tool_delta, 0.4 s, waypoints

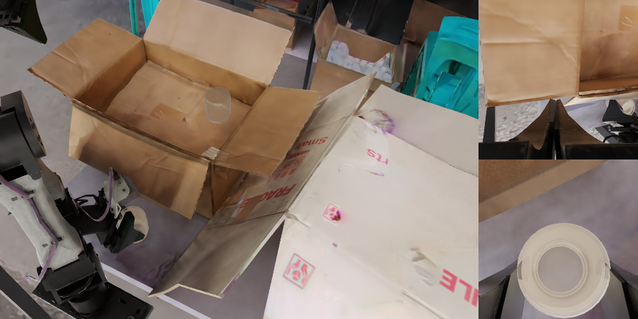R -221 825 472, 71 53 46, 54 2 -84, 58. L -407 544 757, 49 79 37, 84 -31 -45, 0. Camera 870, 1 78 62, 100 -1 0

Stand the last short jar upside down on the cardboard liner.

R616505407508505492488 L500500500
